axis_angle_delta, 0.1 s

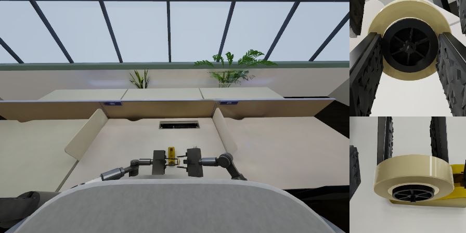R 362 -32 171, 26 74 -62, 93 -1 38, 60. L 372 -11 149, 1 -100 0, -92 0 -39, 30. Base. Camera 59 0 903, 74 0 -68, 0 -100 0

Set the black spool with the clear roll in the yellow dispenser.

right position: 0.0 0.1 0.2; rotation: -0.94 -0.10 -0.33 2.8; gripper: 6.0
left position: -0.1 -0.3 0.2; rotation: -0.95 -0.22 -0.21 0.2; gripper: 2.5
base: 0.0 0.0 0.0
